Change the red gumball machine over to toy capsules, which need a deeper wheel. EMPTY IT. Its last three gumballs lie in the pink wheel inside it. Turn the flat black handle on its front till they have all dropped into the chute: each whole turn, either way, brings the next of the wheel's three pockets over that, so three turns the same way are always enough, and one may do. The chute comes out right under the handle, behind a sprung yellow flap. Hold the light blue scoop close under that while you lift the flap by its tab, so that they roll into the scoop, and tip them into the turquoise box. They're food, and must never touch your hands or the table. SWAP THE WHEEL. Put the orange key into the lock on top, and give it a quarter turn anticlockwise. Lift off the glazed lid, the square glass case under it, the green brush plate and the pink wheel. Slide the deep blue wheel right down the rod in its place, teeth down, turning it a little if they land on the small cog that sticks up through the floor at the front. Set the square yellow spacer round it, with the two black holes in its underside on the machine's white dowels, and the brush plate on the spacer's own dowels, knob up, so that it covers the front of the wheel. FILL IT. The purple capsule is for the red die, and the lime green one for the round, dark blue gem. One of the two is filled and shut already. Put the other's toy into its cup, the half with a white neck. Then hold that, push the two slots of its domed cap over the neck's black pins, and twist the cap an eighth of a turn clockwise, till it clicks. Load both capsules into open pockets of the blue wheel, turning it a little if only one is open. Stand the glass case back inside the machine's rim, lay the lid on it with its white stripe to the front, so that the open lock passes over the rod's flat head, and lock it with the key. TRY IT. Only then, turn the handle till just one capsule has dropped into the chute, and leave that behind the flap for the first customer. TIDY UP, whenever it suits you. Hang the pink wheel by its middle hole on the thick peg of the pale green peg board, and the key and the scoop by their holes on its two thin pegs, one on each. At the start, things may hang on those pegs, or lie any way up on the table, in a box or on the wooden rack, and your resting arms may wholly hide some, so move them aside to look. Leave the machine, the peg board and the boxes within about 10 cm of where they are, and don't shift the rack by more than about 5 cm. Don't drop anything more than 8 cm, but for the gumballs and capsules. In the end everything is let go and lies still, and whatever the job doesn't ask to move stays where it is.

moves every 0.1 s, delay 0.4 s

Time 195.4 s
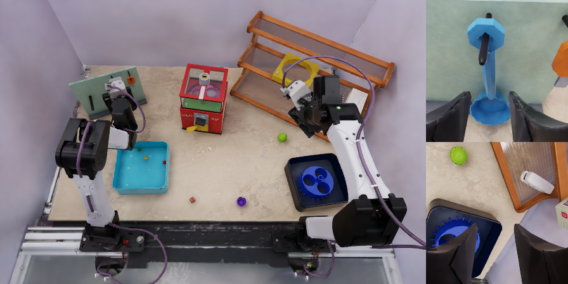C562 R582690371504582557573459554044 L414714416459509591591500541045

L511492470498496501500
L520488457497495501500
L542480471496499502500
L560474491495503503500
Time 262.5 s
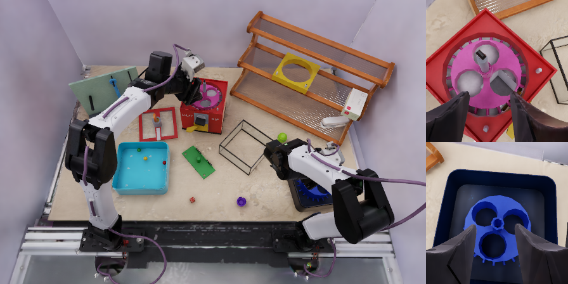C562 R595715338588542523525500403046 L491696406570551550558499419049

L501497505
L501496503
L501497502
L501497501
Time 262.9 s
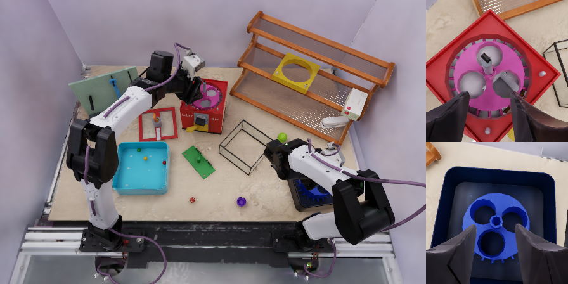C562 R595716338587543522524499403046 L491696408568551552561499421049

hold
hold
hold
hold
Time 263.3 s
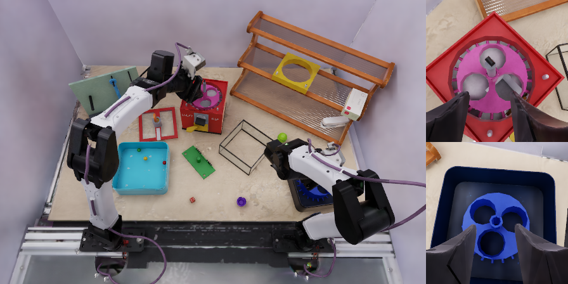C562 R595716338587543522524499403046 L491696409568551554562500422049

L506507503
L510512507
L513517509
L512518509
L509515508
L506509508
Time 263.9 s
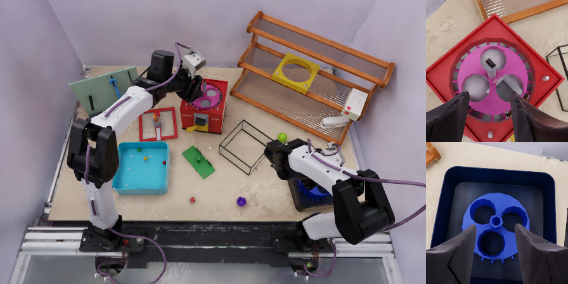C562 R595716338587543522524499403046 L492696409568550554562501421049

L506505508
L505505508
L505506507
L505508506
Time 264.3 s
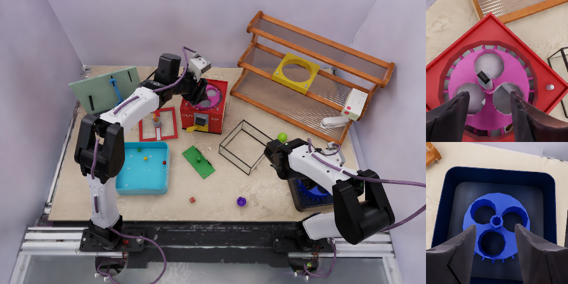C562 R595715338587543522524499403046 L496702411568551552561500421049

L504507505
L503505503
L502503502
L501501502
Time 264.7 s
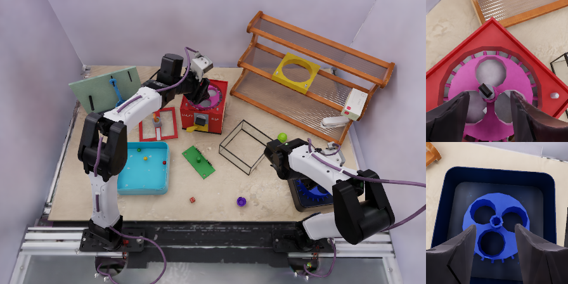C562 R595715338587543522524499403046 L497703413568550553561501421049

L500501502
L500501502
L500502501
L500502501
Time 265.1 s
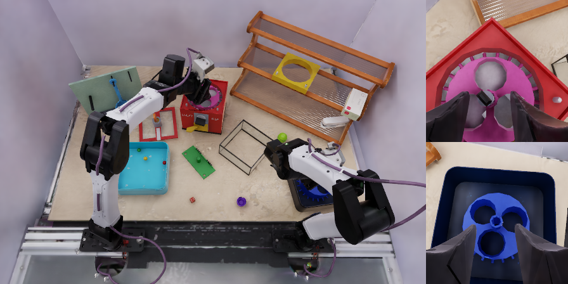C562 R595715338587543522524499403046 L498704413568550553561500421049

L499502500
L500502500
hold
hold
hold
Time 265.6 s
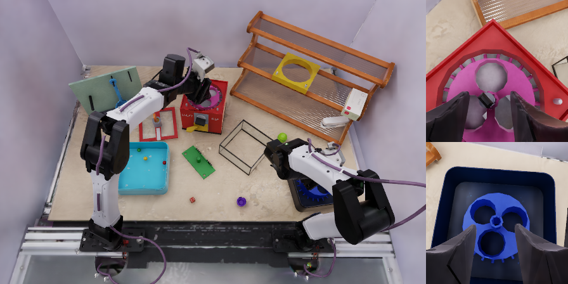C562 R595715338587543522524499403046 L498704414568550554562501421049

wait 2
L500500500500500500460
L500500500500500500460
L500500500500500500464
L498500501500500500482
L498500501500500500482
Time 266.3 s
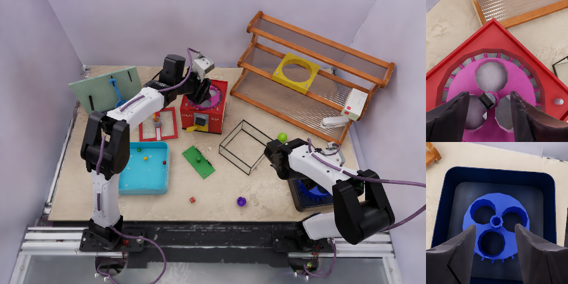C562 R595715338587543522524499403046 L498705414568550554562500421037

L498500501500500500482
L498499500
L498498498498500501490
L498492498
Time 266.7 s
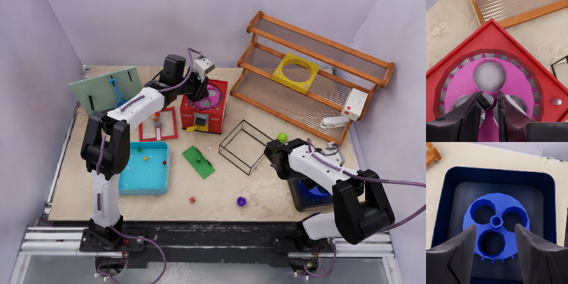C562 R595715338587543522524499403046 L499705414568550553562500421019

L498486497
L498482497
L498480497
L498477497
L498475497
L498472497
L499470497
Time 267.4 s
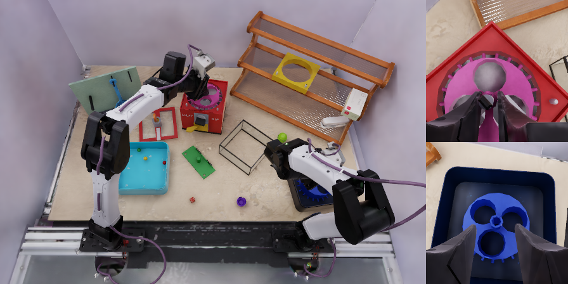C562 R595715338587543522524499403046 L499702414568552552562499421019

L499469496
L499469496
L498468496
L498468496
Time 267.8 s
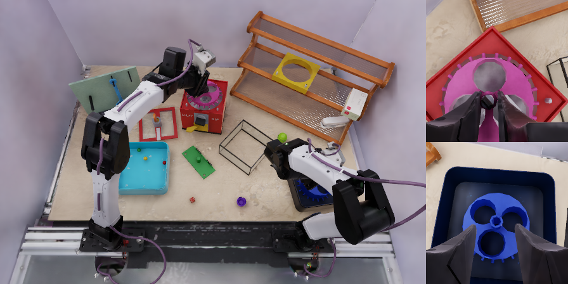C562 R595715338587543522524499403046 L499698414567553552562499421019

L498469496
L499470496
L498472496
L498474496
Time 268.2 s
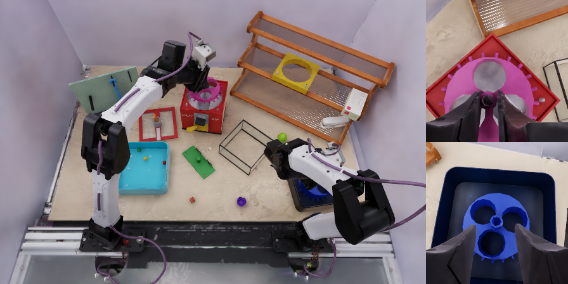C562 R595715338588543522524499403046 L499692414567553552562499421019

L498477496
L498480496
L499483498
L499486499500501500490
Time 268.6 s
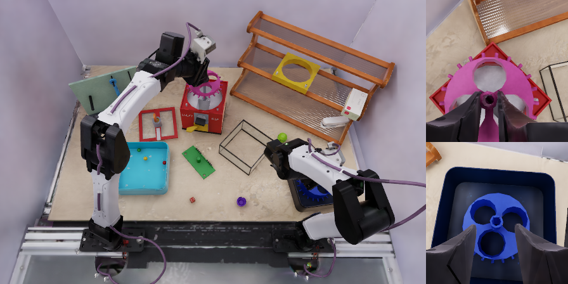C562 R595715338588543522524499403046 L499682414568551553562500421019

L498492496498501502490
L495497492497502503490
L490488493503502504490
L485480495508503505490
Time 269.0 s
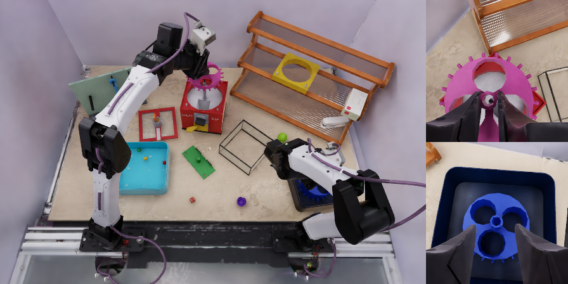C562 R595715338588543522524499403046 L499675415568549554562501421019

L487481495508503504490
L488482494507502503490
L489482494505501502490
L489482493504500501490
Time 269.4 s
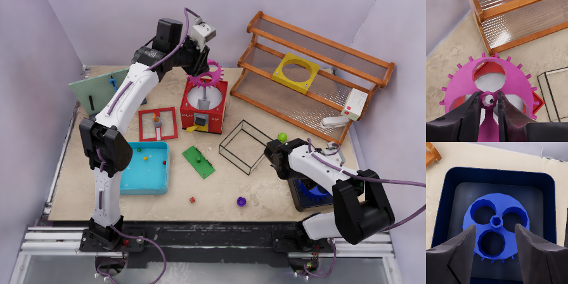C562 R595715338588543522524499403046 L499673415568549554561502421019

L489482493504500501490
L489482493504500501490
L490484494503500500490
L493490495
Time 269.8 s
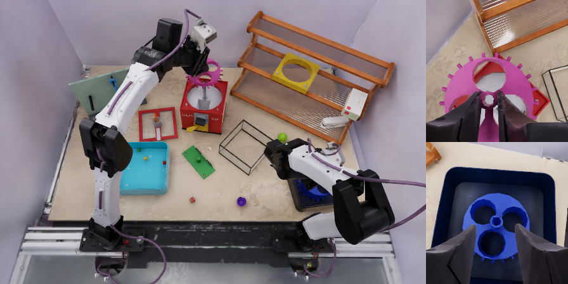C562 R595715338588543522524499403046 L498673415568549554559506420019

L497500498
L501510499
L503513500497501501490
L503511501
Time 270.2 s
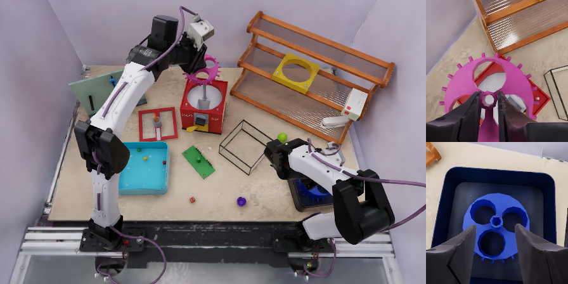C562 R595715338588543522524499403046 L496667414568547557559510420019

L503507501
L503505502
L503505502
L503505502
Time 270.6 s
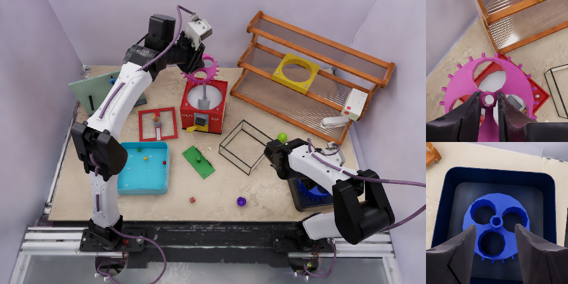C562 R595715338588543522524499403046 L495667413568547556560510420019

L503504502
L503504502
L503503502
L502500501
L502497500
L501495499
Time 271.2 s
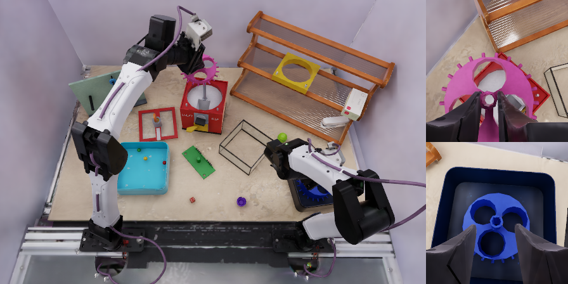C562 R595715338588543522524499403046 L495668413568548556559509420019

L501495500
L501495500
L500495500
L492492497506500502490
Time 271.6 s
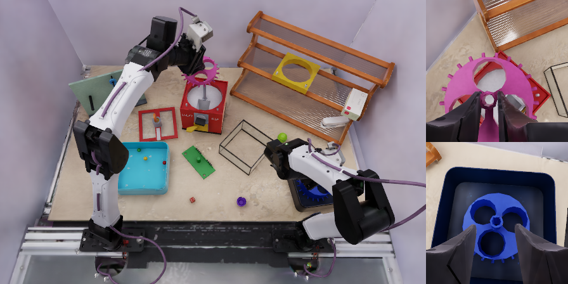C562 R595715338588543522524499403046 L495669413568549555559509420019

L483488495510501504490
L474489491513501506490
L466483489516501506490
L462477491520501506490
L462476493522501506490
L461483492523502507490
L461492490523503508490
